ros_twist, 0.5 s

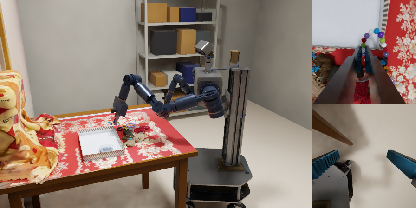R 390 -434 -82, 33 -1 -95, -3 -100 0, 92. L 690 318 85, 30 9 -95, 44 -90 5, 7. Base. Head 28 41. Camera 310 2015 846, 6 -94 -34, -100 -7 0

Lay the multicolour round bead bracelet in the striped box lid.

right_twist: {linear: {x: 0.000, y: 0.000, z: 0.000}, angular: {x: 0.00, y: 0.00, z: 0.00}}
right_gripper: {position: 0.092}
left_twist: {linear: {x: 0.118, y: 0.151, z: -0.011}, angular: {x: 0.26, y: -0.34, z: -0.23}}
left_gripper: {position: 0.000}
cmd_vel: {linear: {x: 0.000, y: 0.000}, angular: {z: 0.006}}
head: {pan: 0.00, tilt: 0.00}
